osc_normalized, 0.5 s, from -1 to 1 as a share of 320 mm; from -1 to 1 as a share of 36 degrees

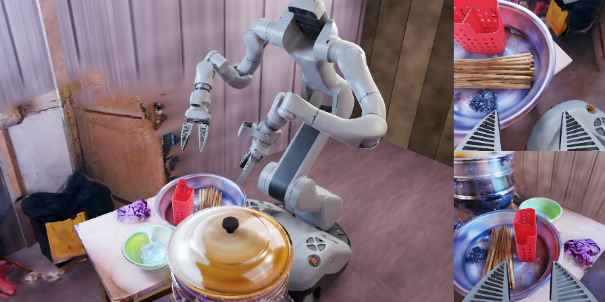R 455 -184 202, 69 42 -59, 52 -86 0, 60. L 387 12 142, 26 -35 -90, -81 -59 0, 86. Base. Camera 1560 968 1274, -62 -55 -56, -66 75 0

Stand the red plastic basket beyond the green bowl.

[0.000, 0.000, 0.000, 0.000, 0.000, 0.000, 0.00, 0.000, 0.000, 0.000, 0.000, 0.000, 0.000, -0.43, 0.074, 0.024, 0.002]
